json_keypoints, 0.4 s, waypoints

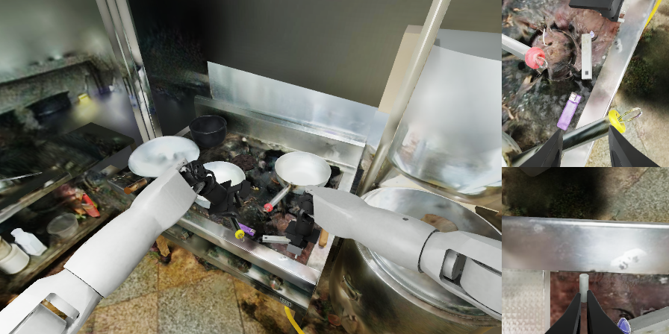R 625 -97 34, -22 10 -97, 46 89 -1, 5. L 672 105 187, 10 -56 -82, -98 8 -17, 38. Base. Camera 153 58 790, 77 0 -63, 0 -100 -1
{"right": {"points": [651.2, -109.0, 149.9, 618.9, -107.7, 33.6, 630.4, -85.4, 33.4]}, "left": {"points": [660.4, 171.5, 286.0, 643.6, 107.0, 182.1, 700.4, 102.2, 192.1]}, "base": [0.0, 0.0, 0.000]}

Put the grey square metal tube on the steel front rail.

{"right": {"points": [666.5, -134.1, 157.4, 624.8, -119.5, 45.4, 638.0, -104.5, 44.2]}, "left": {"points": [660.3, 171.4, 285.9, 643.0, 106.8, 182.1, 701.0, 102.0, 192.1]}, "base": [0.0, 0.1, -0.001]}
